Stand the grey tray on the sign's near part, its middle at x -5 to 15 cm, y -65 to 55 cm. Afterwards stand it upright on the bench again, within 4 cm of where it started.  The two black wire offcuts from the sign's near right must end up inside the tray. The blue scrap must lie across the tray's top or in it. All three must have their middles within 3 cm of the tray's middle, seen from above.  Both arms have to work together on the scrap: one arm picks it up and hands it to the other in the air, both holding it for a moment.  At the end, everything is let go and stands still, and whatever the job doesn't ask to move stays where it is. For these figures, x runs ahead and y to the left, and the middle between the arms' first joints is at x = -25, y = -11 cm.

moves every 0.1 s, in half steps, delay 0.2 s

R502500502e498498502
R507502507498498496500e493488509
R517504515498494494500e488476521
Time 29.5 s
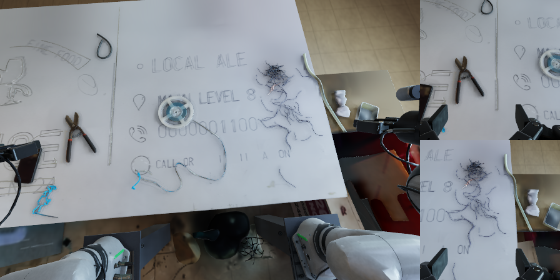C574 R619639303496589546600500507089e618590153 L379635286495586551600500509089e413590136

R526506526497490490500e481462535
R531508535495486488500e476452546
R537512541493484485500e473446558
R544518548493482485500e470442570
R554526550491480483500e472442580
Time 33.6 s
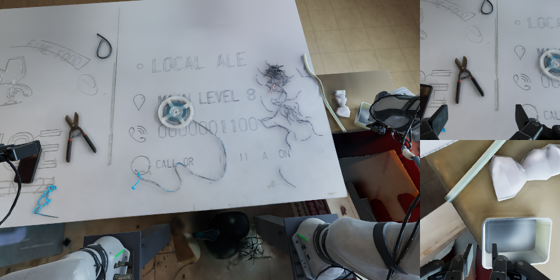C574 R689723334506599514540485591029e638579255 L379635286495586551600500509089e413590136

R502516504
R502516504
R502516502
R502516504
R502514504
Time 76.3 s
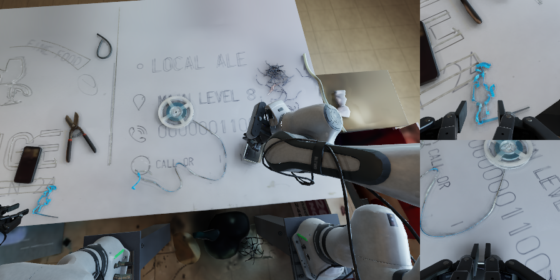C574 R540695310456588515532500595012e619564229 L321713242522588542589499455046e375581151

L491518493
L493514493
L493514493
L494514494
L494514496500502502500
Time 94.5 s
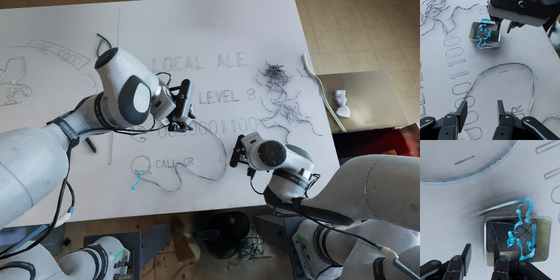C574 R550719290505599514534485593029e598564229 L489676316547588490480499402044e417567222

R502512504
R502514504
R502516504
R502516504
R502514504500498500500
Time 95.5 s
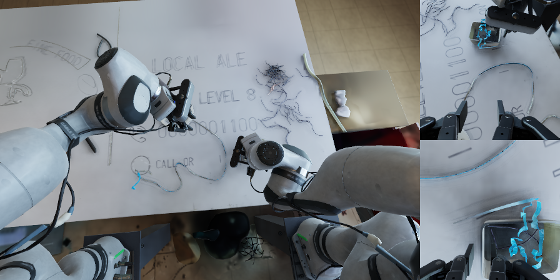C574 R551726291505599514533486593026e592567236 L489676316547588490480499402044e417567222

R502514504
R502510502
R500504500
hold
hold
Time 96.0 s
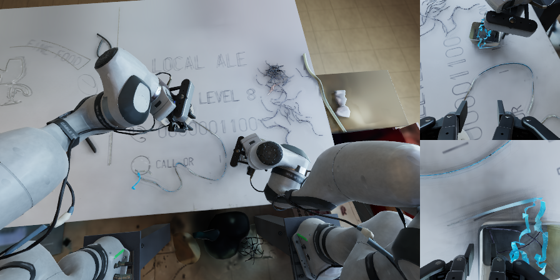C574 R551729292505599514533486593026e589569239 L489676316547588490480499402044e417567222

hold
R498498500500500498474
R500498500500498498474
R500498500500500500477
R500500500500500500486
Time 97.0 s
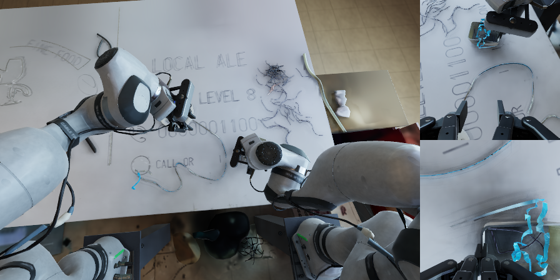C574 R551729292505599514532485593004e589569238 L489676316547588490480499402044e417567222

R502442496
R500450496
R500456498
R500478498
R500494498
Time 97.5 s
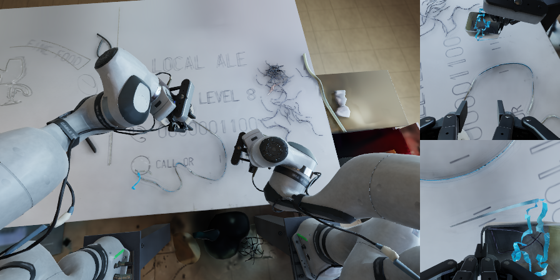C574 R551716292505599514532485593004e600564229 L489676316547588490480499402044e417567222

hold
hold
hold
hold
hold
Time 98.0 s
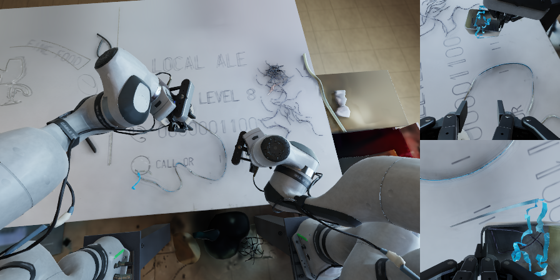C574 R551714292505599514532485593004e602563227 L489676316547588490480499402044e417567222

R502500506e500500502
R511500519e498502506
R525500538e497502512
R541500559498502500496e497504518
R554500575e496506524
R569500586498502498496e496506530
R587500591e501508534
R605500595498502498496e507510541
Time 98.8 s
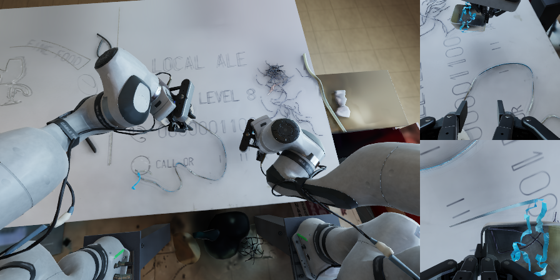C574 R559714303505599513533486593004e601564230 L489676316547588490480499402044e417567222

R621502596e514512545
R635506593498502500496e522514550
R648506586e530516551
R660506577498502502496e536516549
R669506564e542518546
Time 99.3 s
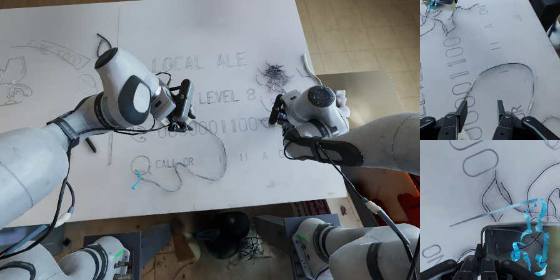C574 R591715329507599512535487593003e605567242 L489676316547588490480499402044e417567222

R679508550e551520542
R682510535500502502496e557520537
R681510521e562520529
R676510506502502502496e562520523
R663510495e561520515
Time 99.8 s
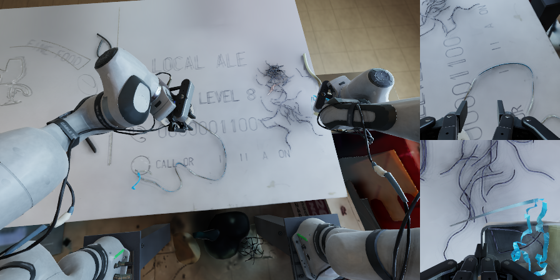C574 R638717342506599511537487592003e617572252 L489676316547588490480499402044e417567222

R650510484e559518509
R634508479502502500496e556516504
R614508475e548514500
R590506477e538512497
R564504483502500500496e528508498
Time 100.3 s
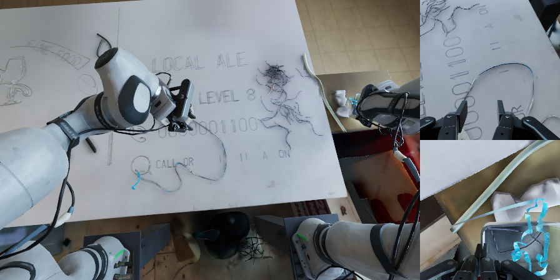C574 R678720338506599512539486591003e632576255 L489676316547588490480499402044e417567222

R537502491e516504497
R510498497e504500498
hold
hold
hold
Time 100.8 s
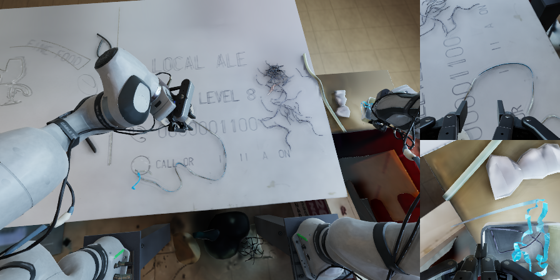C574 R690721335506599513539486591003e637578255 L489676316547588490480499402044e417567222

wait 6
R500520500
R502538500
R504546502
R504526504
R502512504
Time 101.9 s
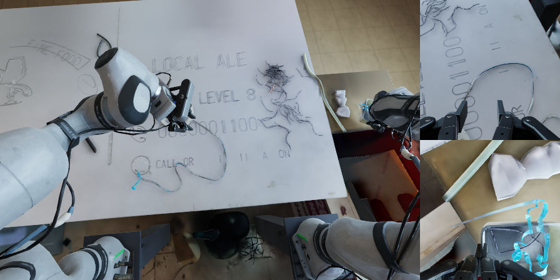C574 R690725335506599513540486591003e638580256 L489676316547588490480499402044e417567222

R500514502
R500522502
R502520504
R502516506
R500514504502500502496
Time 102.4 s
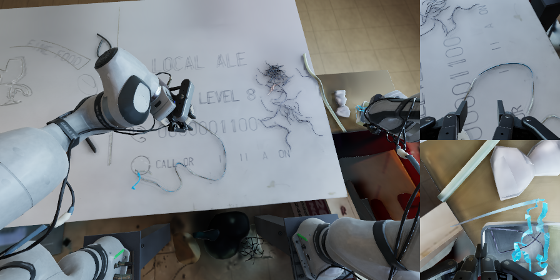C574 R690729334506599513539486591003e640582259 L489676316547588490480499402044e417567222

R500518504
R502514502
R502506504
R498502504
hold
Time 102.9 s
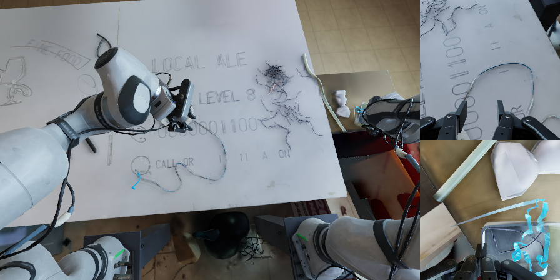C574 R690733335506599513540486591003e642584260 L489676316547588490480499402044e417567222

hold
R500502502500500500524
R500500502500500500524
R500500502500500500523
R500502500500500500514
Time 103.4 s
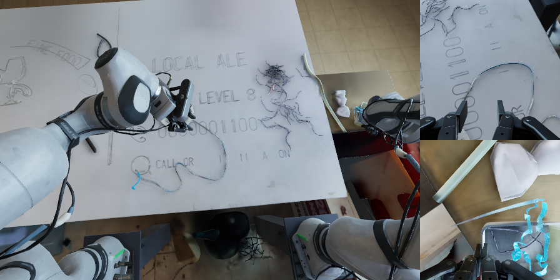C574 R690733335506599513540485591009e642584260 L489676316547588490480499402044e417567222

R498480498500500500505
R498456494
R495428488
R493420483
R493420483
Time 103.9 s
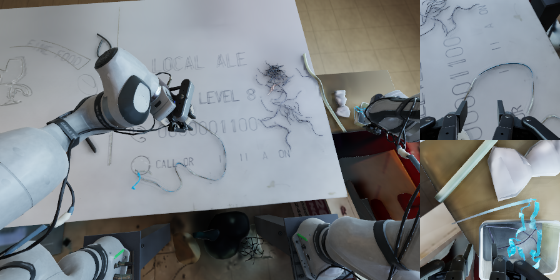C574 R690727335506599514539485591028e640582258 L489676316547588490480499402044e417567222

R495422486
R495432486
R495442488
R497472490
R500492494
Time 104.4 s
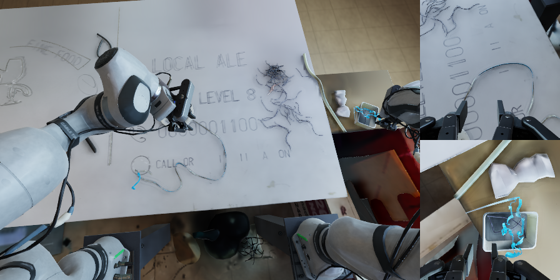C574 R689708332505599514539485591028e633572247 L489676316547588490480499402044e417567222

R502504496
hold
hold
hold
hold
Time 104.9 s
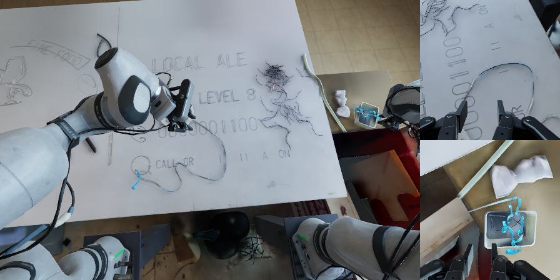C574 R689706332505599514540485591028e632571245 L489676316547588490480499402044e417567222

hold
hold
hold
hold
hold
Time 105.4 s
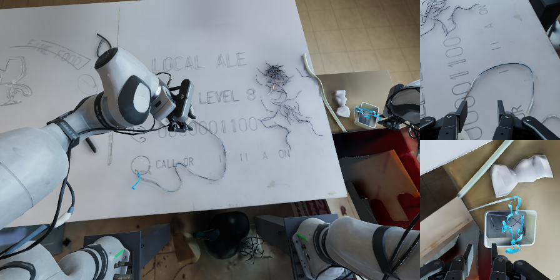C574 R689706331506599514539485591028e631571245 L489676316547588490480499402044e417567222

hold
hold
hold
hold
hold
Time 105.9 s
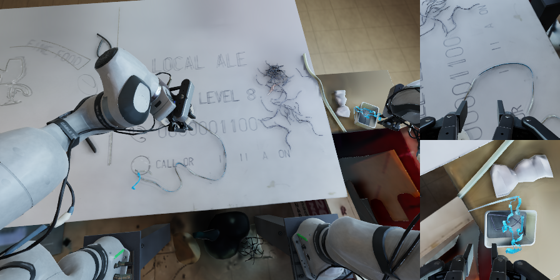C574 R689706331506599514539485591028e631571245 L489676316547588490480499402044e417567222

hold
hold
hold
hold
hold
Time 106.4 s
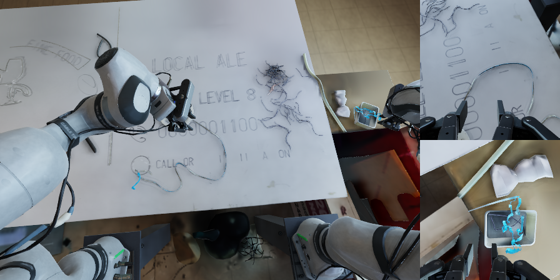C574 R689706331506599514539485591028e631571245 L489676316547588490480499402044e417567222

done
